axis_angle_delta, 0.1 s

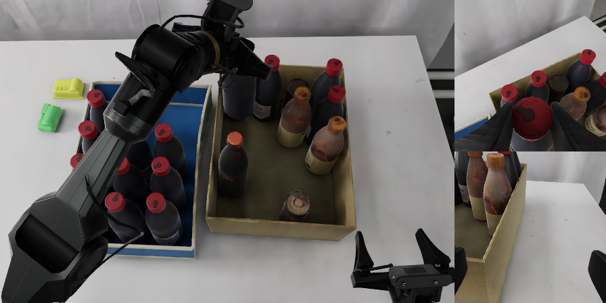R 180 -294 166, 97 2 -26, 3 -100 2, 100. L 453 -33 351, 64 -41 -65, -54 -84 0, 30. Camera -3 0 865, 46 -2 -89, -2 -100 1

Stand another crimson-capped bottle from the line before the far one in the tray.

right position: 0.0 0.0 0.0; gripper: 10.0
left position: 0.2 4.2 0.2; rotation: 0.33 0.48 0.82 3.9; gripper: 0.0
